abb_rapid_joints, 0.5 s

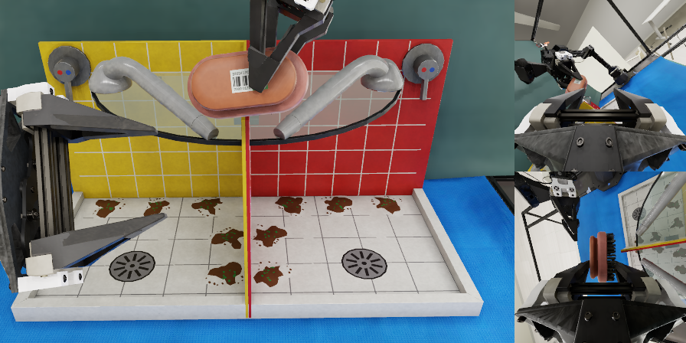R joints -9 6 -23 20 83 6, 7 -3 352, -27 44 -86, 92 -15 -37, 50. L joints -32 -19 54 -48 -54 86, -87 88 308, 9 -99 11, -66 -14 -74, 63. Camera -407 -1 508, 85 1 -52, 0 -100 0
T_ROB_R: MoveAbsJ [-9.2,6.5,-23.1,20.0,82.7,5.7], vmax, fine, tool0;
T_ROB_R: g_MoveTo 50.1;
T_ROB_L: MoveAbsJ [-32.2,-19.1,53.7,-47.7,-53.7,85.8], vmax, fine, tool0;
T_ROB_L: g_MoveTo 62.8;

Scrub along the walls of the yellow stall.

T_ROB_R: MoveAbsJ [-4.3,4.2,-15.9,21.4,80.6,10.5], vmax, fine, tool0;
T_ROB_R: g_MoveTo 9.8;
T_ROB_L: MoveAbsJ [-34.3,-14.6,47.3,-54.2,-56.4,96.8], vmax, fine, tool0;
